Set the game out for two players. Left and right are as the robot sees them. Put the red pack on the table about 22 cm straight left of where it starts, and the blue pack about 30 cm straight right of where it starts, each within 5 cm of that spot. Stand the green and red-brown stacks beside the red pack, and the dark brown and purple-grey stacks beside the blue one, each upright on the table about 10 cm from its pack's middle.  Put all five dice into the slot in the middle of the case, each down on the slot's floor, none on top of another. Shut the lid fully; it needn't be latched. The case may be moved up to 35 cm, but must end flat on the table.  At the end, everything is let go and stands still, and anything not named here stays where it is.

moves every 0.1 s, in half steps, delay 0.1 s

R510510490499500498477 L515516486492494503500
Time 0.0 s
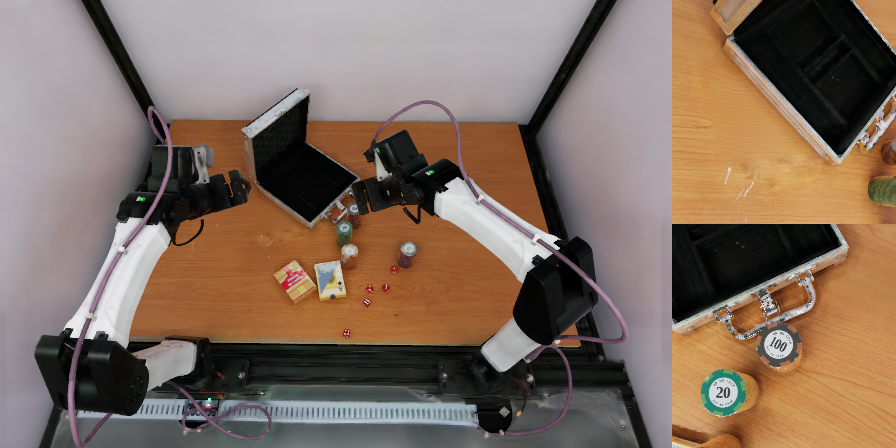C558 R517681385471580552591507540089 L440673379526570566592461505089

R522520480496498495477 L531530471484488505500
R532528470495498494485 L546548454475484510500
R537518469496496495500 L548556445470478511500
R532500473 L532554450471474512500
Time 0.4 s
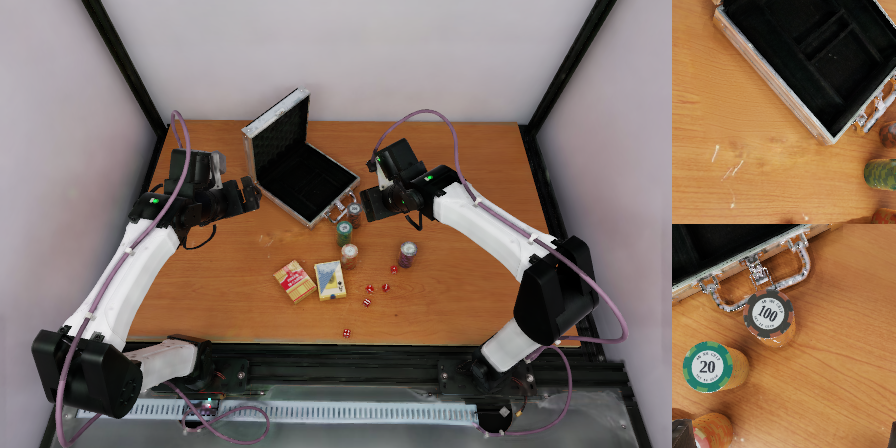C558 R520689381475585547592506539066 L448677374524576560593464509089

R535502470502494499500 L528558451470470513500
R539512465499494496500 L526562449468466515500
R537516466499494496500 L526556452471468515500
R537518466501492494500 L526554449471468515500
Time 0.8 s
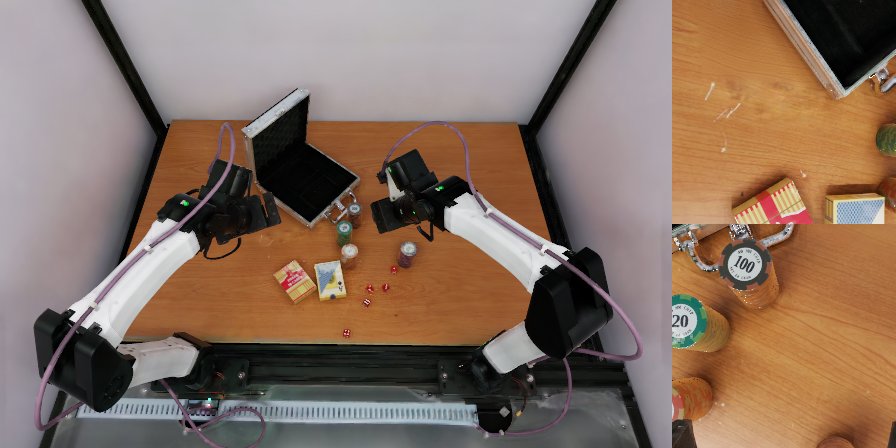C558 R527692376477587544592504539066 L456686367514586549593471522089

R540520464501492494500 L526552449472466516500
R537516469501492494500 L526542455475468514500
R537516469501492494500 L531540455475470514500
R534514471499492496500 L531530458480468513500
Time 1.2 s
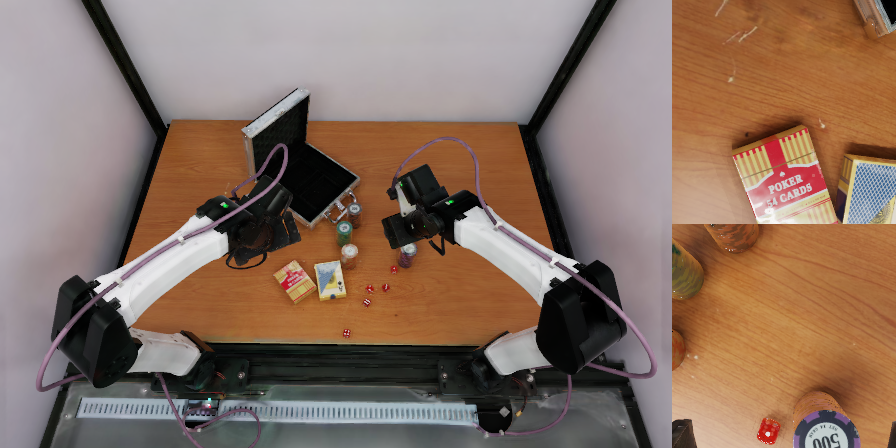C558 R533698370480589541591502541066 L462696359503593536592483536089

R534520469499492496500 L531528461480472513500
R524508479500492497500 L518516471486476511500
R519506482502492499500 L512510476489478509500
R516502488503494498500 L508506478492482509500
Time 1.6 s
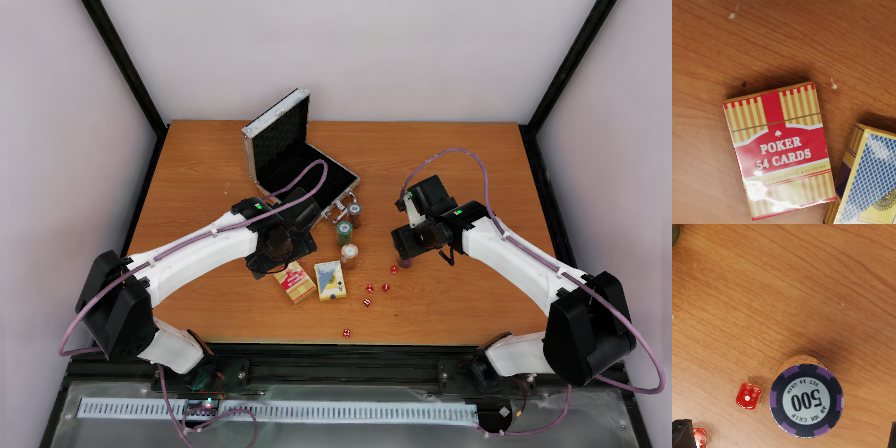C558 R538701365481591538591501542066 L467701354496596527588490546089

R516506485502494499500 L514506479492486509500
R513502487503494498500 L512508480492488509500
R511500491503494498500 L508504484492490509500
R509498493 L506500485493490508500
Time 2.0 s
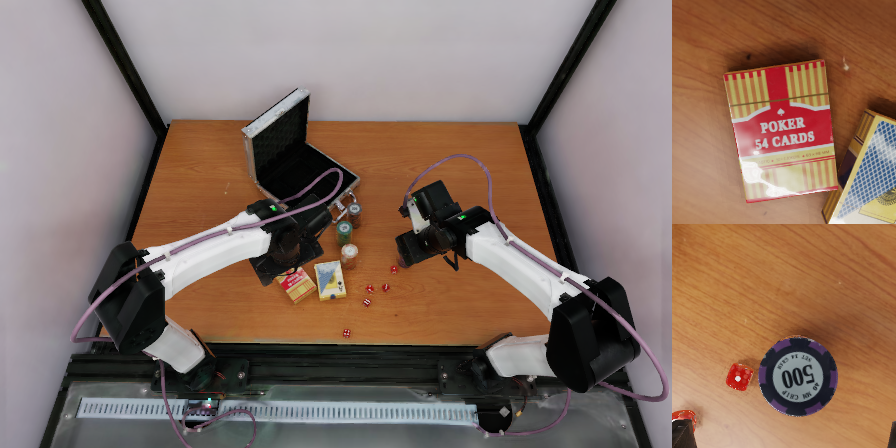C558 R540704363482592536590500543066 L470704351493597523586495551089

R511498494 L507500487492492506500
R512498493 L508500484492494506500
R511498494503496500500 L508502484492494506500
R508496497 L506498482494496505500
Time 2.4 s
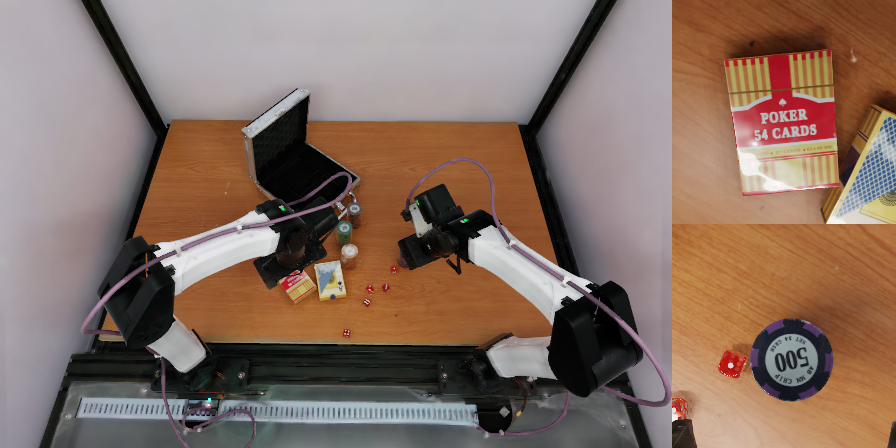C558 R542705361483592535590500544066 L472705350490597520584497554089

R503494500 L505496486494498505500
R500492500 L501492489495498504500
R498490501 L498490491
R498490501 L498490491
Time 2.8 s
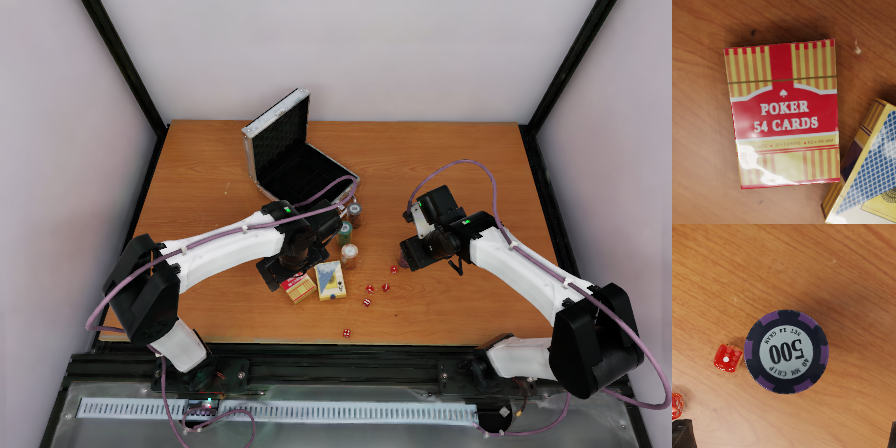C558 R542705361483592535590500544066 L472706350489598519583498555089

R498492501 L498490491
R498494501 L499492493
L498498494
L496500495
